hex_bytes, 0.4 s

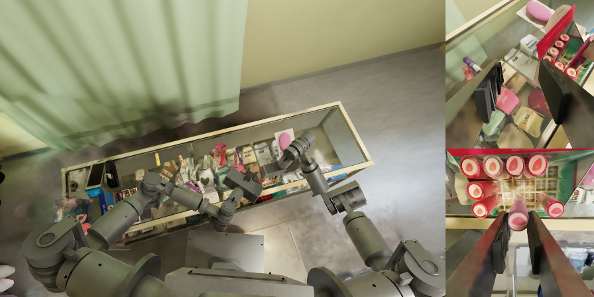R 272 1162 339, -1 100 0, 96 1 28, 15. L 161 1134 348, 41 62 67, 83 4 -55, 32. Camera 1272, 2 92 38, 100 -2 0

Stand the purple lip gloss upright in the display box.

800800800800800800FFF5CB218AE89C236C5DFAB3
